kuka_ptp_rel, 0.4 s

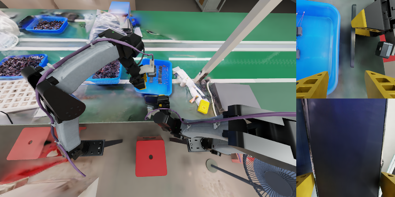R joints 67 104 28 41 58 -64, 260 -101 61, 95 6 -31, 30 11 95, 81. L joints -37 129 127 -79 31 54, 321 0 167, -20 -49 -85, -98 10 17, 45. Camera 52 -2 560, 41 -3 -91, -3 -100 2

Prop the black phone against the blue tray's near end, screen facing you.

R: PTP_REL {A1 0.27, A2 0.81, A3 0.65, A4 0.17, A5 0.34, A6 -0.14}
R: GRIP(65.0)
L: PTP_REL {A1 -0.04, A2 0.13, A3 -0.01, A4 0.03, A5 0.00, A6 0.14}
L: GRIP(45.1)
